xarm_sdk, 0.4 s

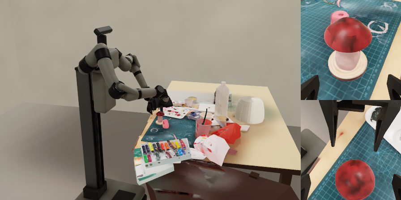R 336 126 125, -42 53 -74, 78 63 1, 89. L 297 186 54, 50 -79 -36, -84 -54 1, 74. Camera 892 -1666 861, -31 89 -34, 94 33 0
right.set_servo_cartesian([336.2, 126.2, 124.9, 179.4, -42.4, 129.2])
right.set_gripper_position(838)
left.set_servo_cartesian([296.9, 186.2, 54.2, 177.8, -68.7, -55.4])
left.set_gripper_position(696)

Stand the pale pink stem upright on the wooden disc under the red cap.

right.set_servo_cartesian([335.0, 123.1, 127.7, 179.8, -42.4, 128.8])
right.set_gripper_position(849)
left.set_servo_cartesian([298.8, 192.7, 55.8, 178.9, -68.6, -55.5])
left.set_gripper_position(707)
